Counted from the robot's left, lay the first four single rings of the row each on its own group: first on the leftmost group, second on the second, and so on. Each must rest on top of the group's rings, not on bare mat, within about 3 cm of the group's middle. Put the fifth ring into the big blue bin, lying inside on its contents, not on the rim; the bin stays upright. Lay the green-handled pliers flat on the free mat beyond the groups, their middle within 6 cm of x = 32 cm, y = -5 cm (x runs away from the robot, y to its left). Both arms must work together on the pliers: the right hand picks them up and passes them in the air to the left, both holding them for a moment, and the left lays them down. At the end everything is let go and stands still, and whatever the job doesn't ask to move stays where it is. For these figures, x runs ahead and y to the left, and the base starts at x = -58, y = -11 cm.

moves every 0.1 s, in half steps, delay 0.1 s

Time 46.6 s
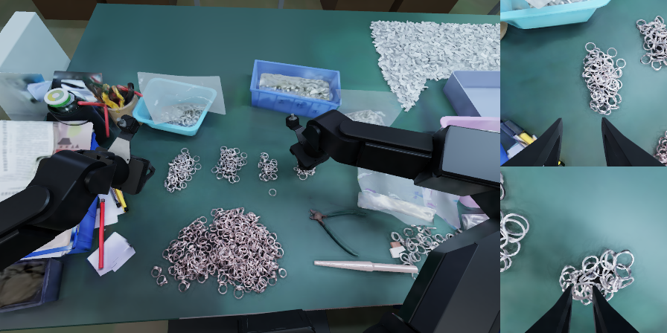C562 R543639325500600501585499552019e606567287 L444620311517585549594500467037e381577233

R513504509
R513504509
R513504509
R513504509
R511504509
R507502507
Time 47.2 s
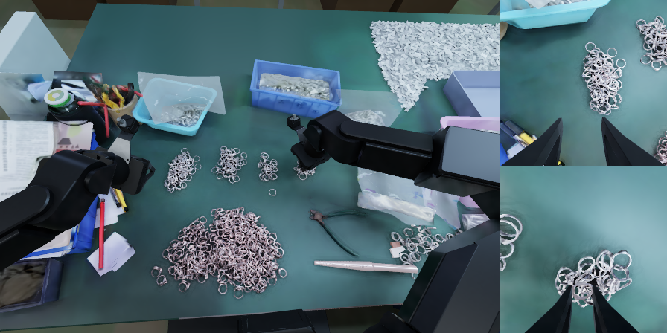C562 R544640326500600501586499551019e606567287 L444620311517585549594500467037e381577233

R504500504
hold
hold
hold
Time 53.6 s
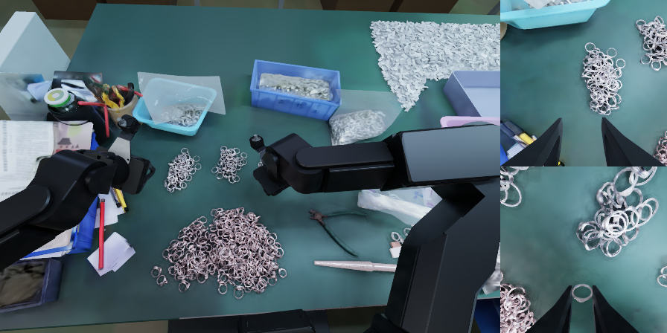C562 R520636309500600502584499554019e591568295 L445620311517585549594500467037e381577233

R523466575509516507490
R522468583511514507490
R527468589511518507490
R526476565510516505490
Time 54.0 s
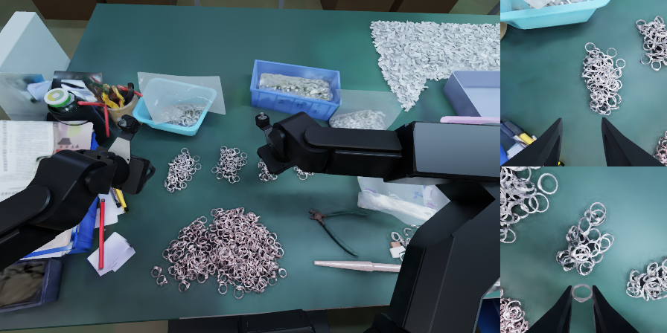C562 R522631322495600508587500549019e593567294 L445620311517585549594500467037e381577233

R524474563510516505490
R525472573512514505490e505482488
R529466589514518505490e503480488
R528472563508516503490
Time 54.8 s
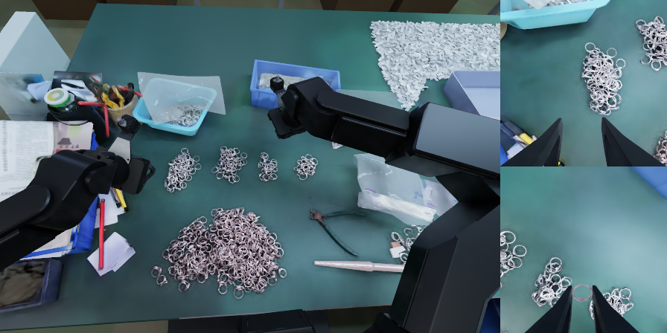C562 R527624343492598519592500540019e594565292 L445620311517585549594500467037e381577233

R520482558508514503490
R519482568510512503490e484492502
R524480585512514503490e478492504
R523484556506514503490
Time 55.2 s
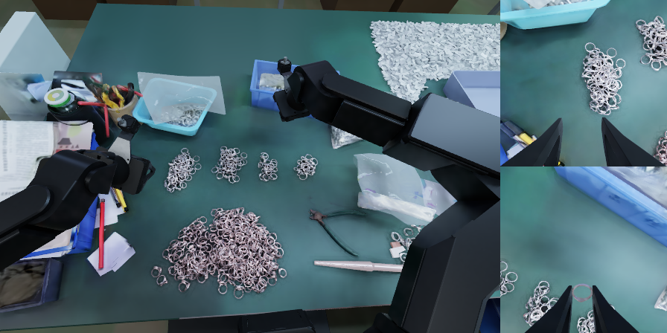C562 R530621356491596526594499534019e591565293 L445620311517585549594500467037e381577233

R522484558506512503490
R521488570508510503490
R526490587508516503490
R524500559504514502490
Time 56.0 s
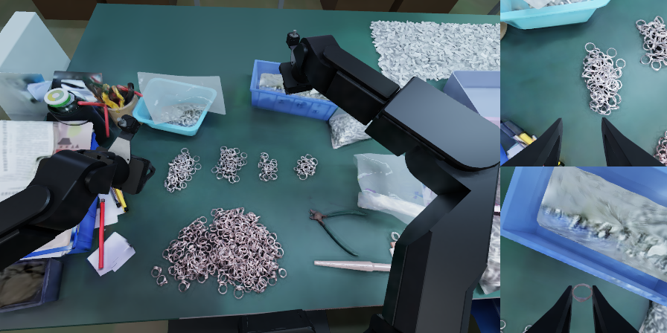C562 R533619377491594532597500526019e583568297 L445620311517585549594500467037e381577233

R526516541502510500490e479508508
R525524537502508500490
R518526538504508502490
R516526522
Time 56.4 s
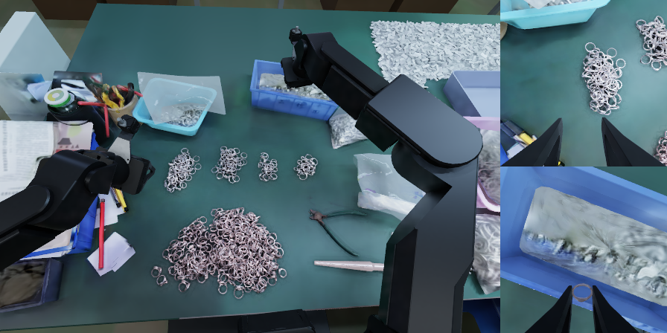C562 R535622384492594534597500523019e578570300 L445620311517585549594500467037e381577233

R517520516
R513514515
R513520513
R511522511
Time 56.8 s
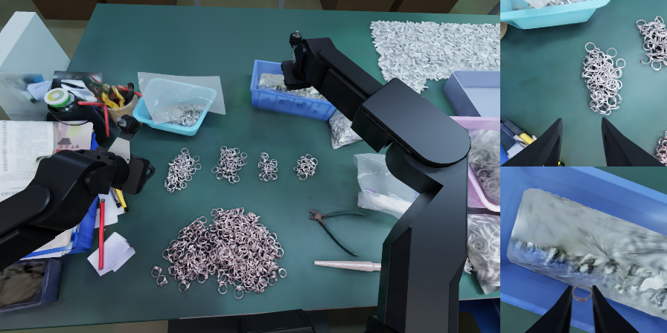C562 R536627386492594534598501522019e577573301 L445620311517585549594500467037e381577233

R511518511
R513514511
R513516511
R513516511
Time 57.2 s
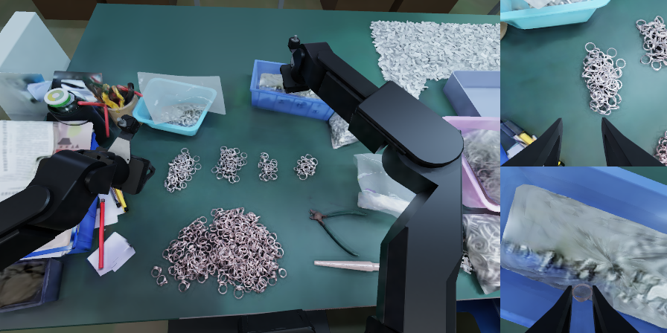C562 R536629387491594534598501522019e576575302 L445620311517585549594500467037e381577233

R513510509
R511504507
R513500507
R513500509
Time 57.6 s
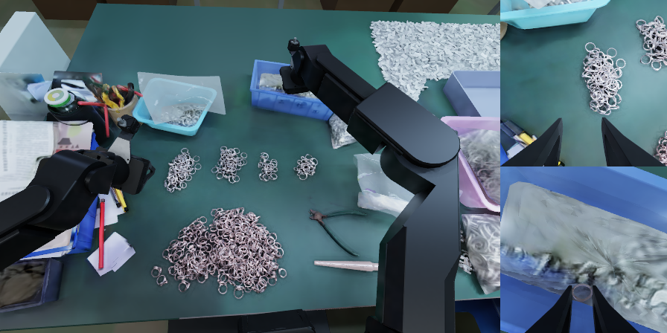C562 R536631387491594534598501522019e576576302 L445620311517585549594500467037e381577233

R511500509
R513500507
R508502505
R506502503
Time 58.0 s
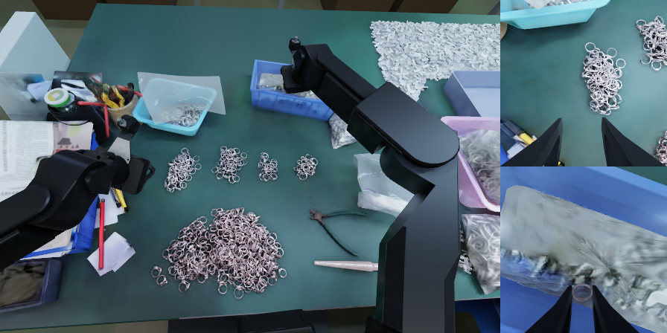C562 R537631388492594534598501521019e576576302 L445620311517585549594500467037e381577233

R506502503
hold
hold
R502500500500500500519
R502500500500500500519
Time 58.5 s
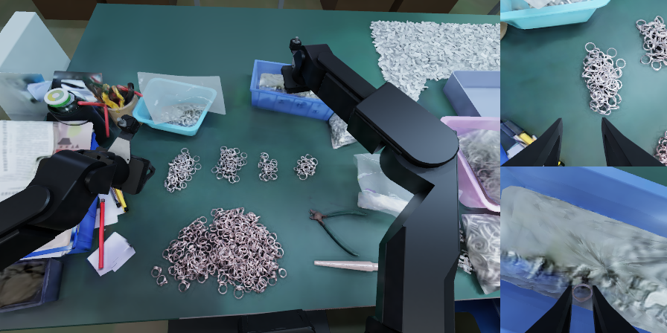C562 R537631388492594534598501521020e576576302 L445620311517585549594500467037e381577233

R503456488498500500517
R504414476498498500500
R502410456502488500507
R503436434502480500507
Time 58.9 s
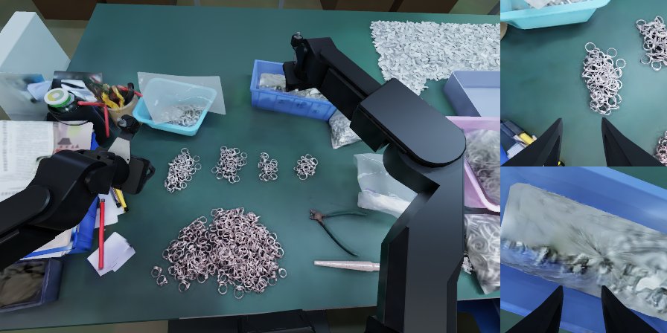C562 R537624386493594533598500522038e577573301 L445620311517585549594500467037e381577233

R508480420494478499500
R502496416492476499507
R494488415494474499507
R497484411496474500500
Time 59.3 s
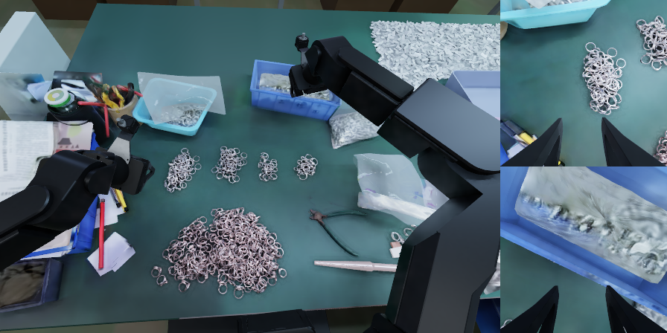C562 R540620373491595530594499534047e589566295 L444620311517585549594500467037e381577233

R496488437496482502500
R498496436494482499500
R499498426494478499500e537478470
R503494412494474497500e546476460
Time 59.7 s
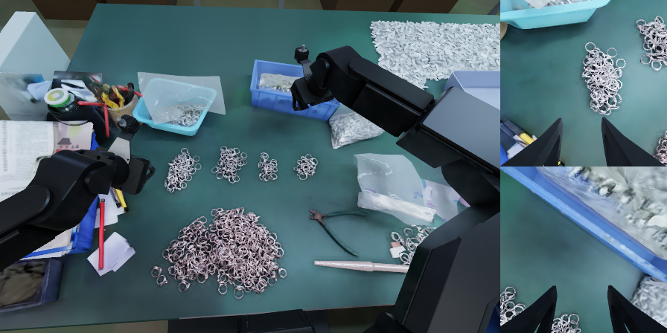C562 R540620359487596524588500547049e598564290 L444620311517585549594500467037e381577233

R506492438496482496500
R502504438494480497500
R503508426494478497500
R510508415492476495500
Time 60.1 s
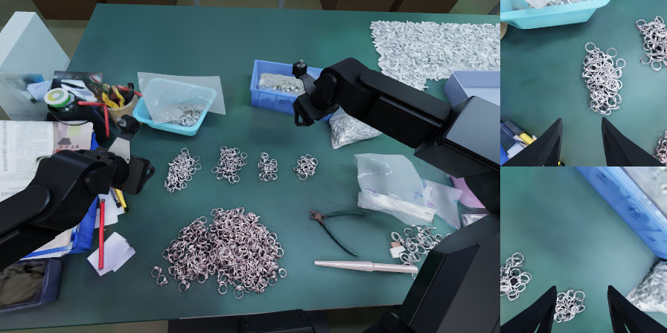C562 R541621349487597519582500557049e603562286 L445620311517585549594500467037e381577233

R506502436496482496500
R504504438496482496500
R507506426495478493500e521480470
R510508417495474493500e526478464
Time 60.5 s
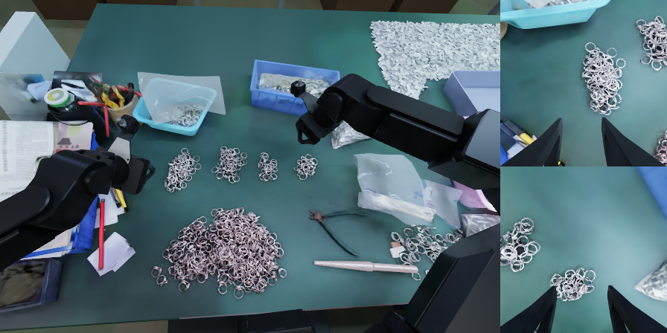C562 R543623337489598514574499567049e608561282 L445620311517585549594500467037e381577233

R506502438496482496500
R504506436494482497500
R508510424494478495500
R511510413495476493500
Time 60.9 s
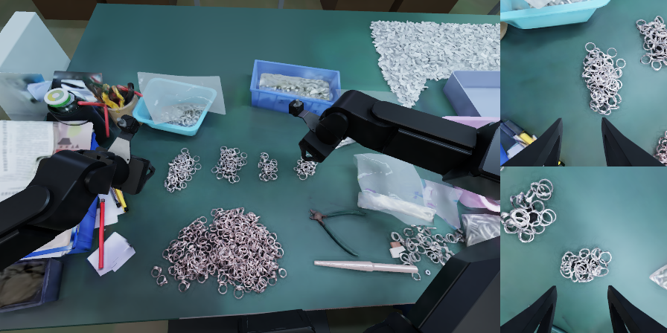C562 R544625326491599509565499576049e611559278 L445620311517585549594500467037e381577233

R507506434496482496500e511480473
R506506436496482496500e507476473
R509504427495478491500
R507510410493474491500
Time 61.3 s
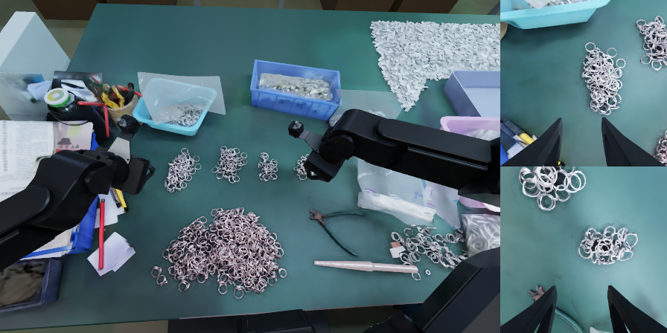C562 R545627314494600506555498584049e614557274 L445620311517585549594500467037e381577233

R509508435496482496500
R508514442498484496500
R508518442498486496500e502482480
R508520440496486496500e498478482
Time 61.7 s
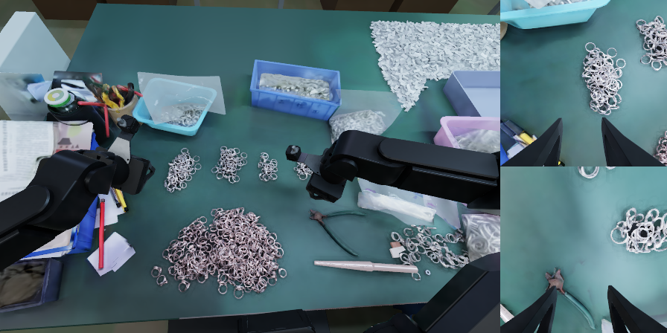C562 R547631302498600502544499590049e616556271 L445620311517585549594500467037e381577233

R509510453499488494500
R502516464498492498500
R501520472
R502520476
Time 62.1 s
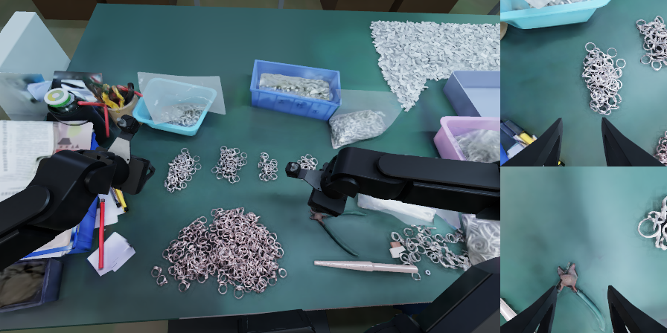C562 R547633297499600502540499592049e615554270 L445620311517585549594500467037e381577233

R502520478
R502520480
R502518480e494496501
R502518480e494494501
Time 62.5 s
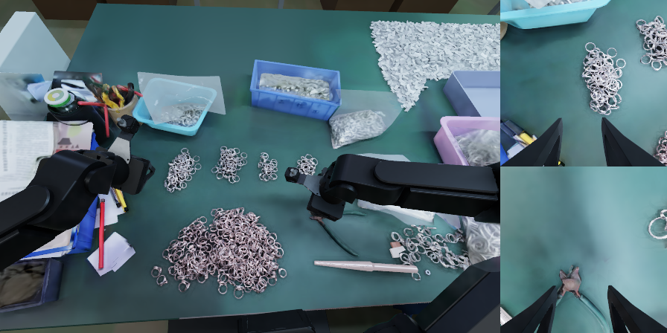C562 R548637296499600502540499592049e615555271 L445620311517585549594500467037e381577233

R504516478
R500506482
R500502484
R499500488
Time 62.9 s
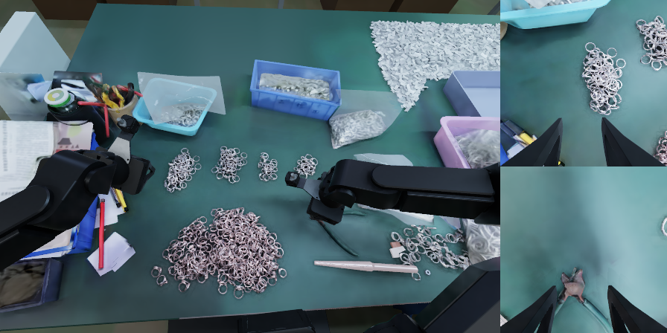C562 R548639295499600501540499592049e615555271 L445620311517585549594500467037e381577233

R499500488
R499500488
R499500492
R498498496
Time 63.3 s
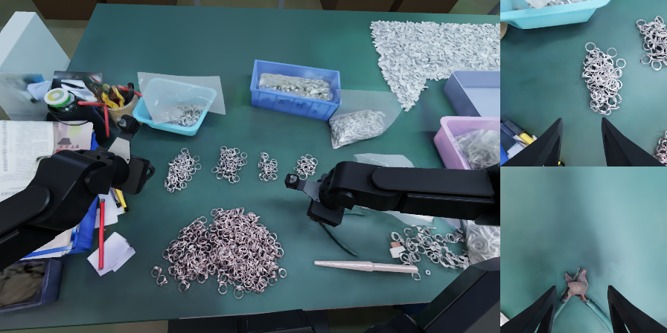C562 R548639293499600501539500592049e615555271 L445620311517585549594500467037e381577233

hold
hold
hold
hold
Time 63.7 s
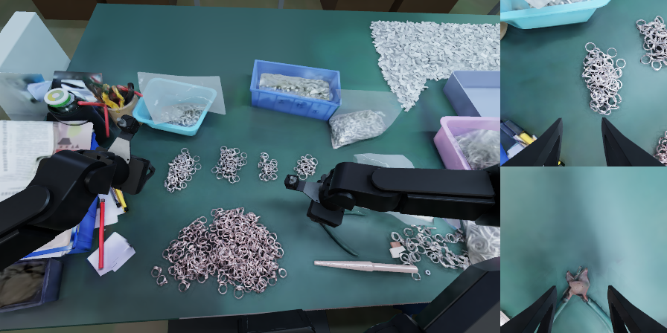C562 R548639293500600501539499592049e614554271 L445620311517585549594500467037e381577233

hold
R498502496
R497506490500498500500
R495508485
R497512490
R498516496
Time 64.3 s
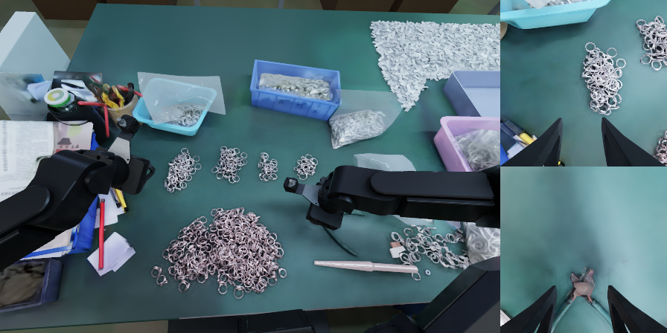C562 R547640292500600502538499592049e614554272 L445620311517585549594500467037e381577233

R500518498
R502524496
R502522496
R502518496
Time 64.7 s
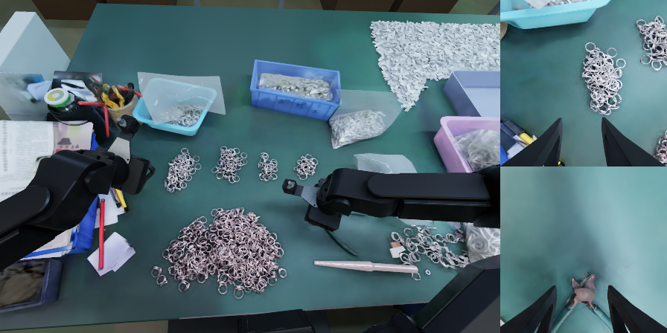C562 R547642292499600502538498592049e613554273 L445620311517585549594500467037e381577233

R502516498
R502516498
R502516496
R500516496
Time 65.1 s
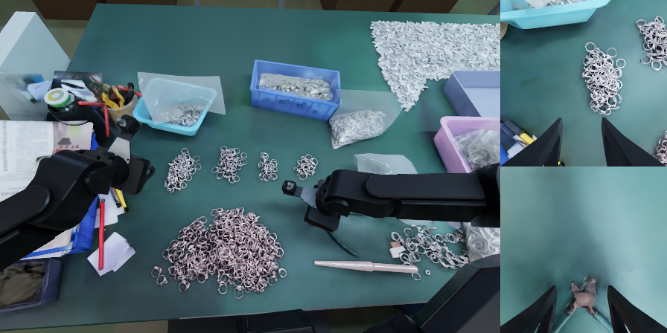C562 R547643292499600502538498592049e613555273 L445620311517585549594500467037e381577233

R500516496
R502516496
R502516496
R500500500500500500500
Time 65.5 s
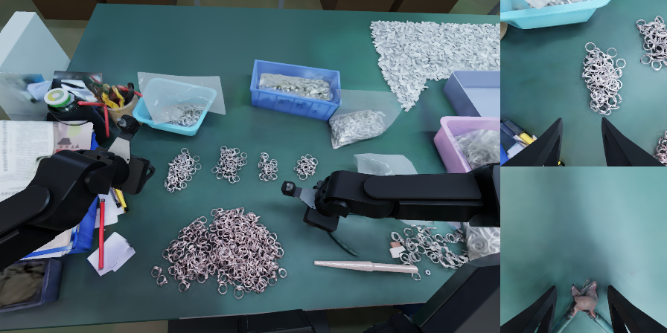C562 R547644292499600502538498592049e613555274 L445620311517585549594500467037e381577233

hold
R500498500
R500498500
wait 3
R500500500500500500460
R500500500500500500460
R500502500500500500464
R500502500500500500474
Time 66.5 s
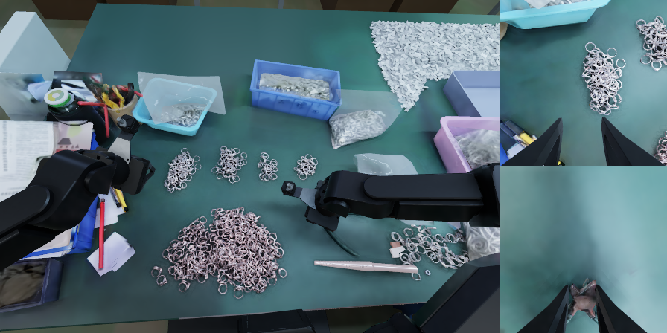C562 R547644292500600502538498592026e613555274 L445620311517585549594500467037e381577233

R498472502500500500474
R495442506500500502474
R490434515504502504490
R482442534506514505490
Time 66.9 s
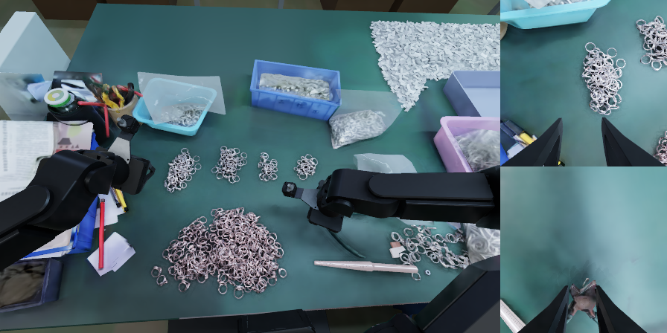C562 R547638290501600501536499593026e613553271 L445620311517585549594500467037e381577233

R478446542503520506490
R464460559505528507490
R453476568508536505490
R451488567504538504490
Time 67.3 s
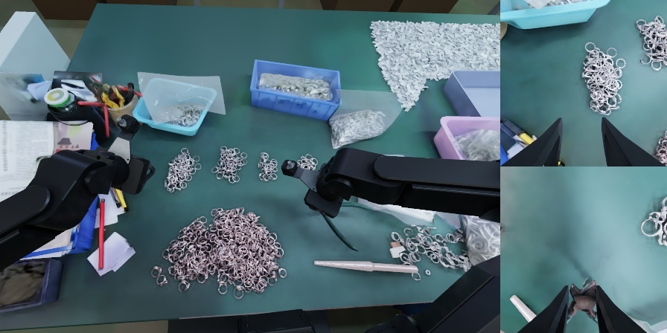C562 R543630297499600503551498586026e610549270 L445620311517585549594500467037e381577233

R451494566501538506490e461518550
R453496570503538506490e466532555
R447498565501538508490
R452494556501532506490 L530502501502502500500
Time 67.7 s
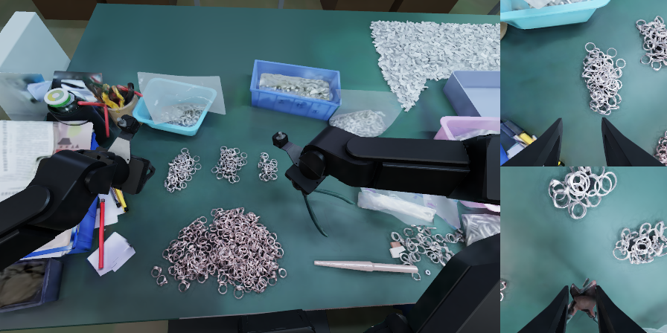C562 R534628308498600506573498569026e602551278 L445620311517585549594500467037e382577234

R459494552504526504490e470530541 L560502502504504500500
R465498547502528504490e480542544 L591506497504510504500
R461504546499526506490 L595508494504512504500
R461496544502526504490 L591514491502512502500
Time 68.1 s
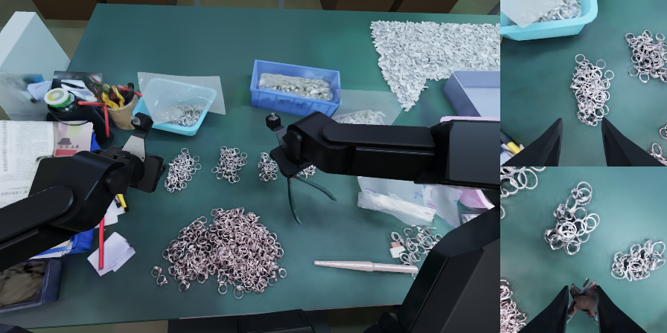C562 R527628318498600508586498551026e594555286 L456619312517583554595502468037e387573243

R463492547503528506490e470530535 L585514494502510502500
R465498547501526506490e474542540 L589514495502510502500
R463506545499526506490 L589512493502510502500
R463500545502526504490 L587512491502510502500
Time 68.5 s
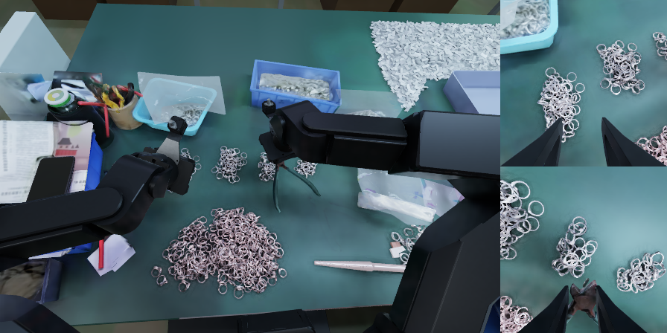C562 R521627325498599510594498534026e588559291 L471619313517581556594504466037e396569256

R461492546504526504490e461532530 L585512492504508502500
R468498543500526504490e467540533 L579516494502508500500
R468508537497522506490 L569516491500510500500
R477502530500518504490 L551514493500506500500
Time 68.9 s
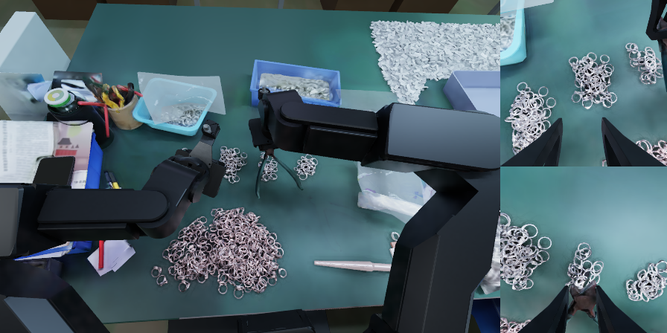C562 R516626332499599513598498521026e581563295 L483620313518579559593506464037e406568266

R486498521502512504490 L533510493
R488500523500512504490 L529514493
R485504525500514504490 L526516497
R481504524500514502490 L531518495
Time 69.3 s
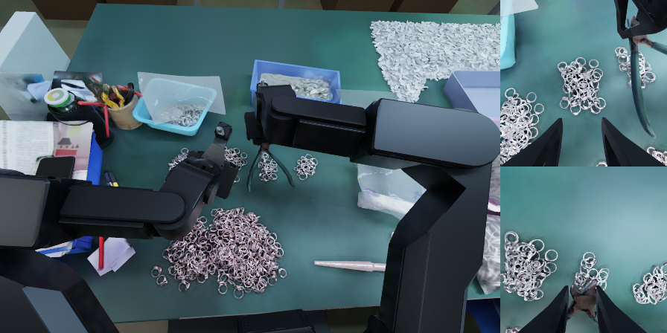C562 R513625335499599514599499512026e577564297 L488621313518578560593506463037e411568271

R484504519500512502490 L526516497
R488504519500512502490e483518510 L522514498
R490506519498510502490 L522514498
R488508519500510504490 L524514498
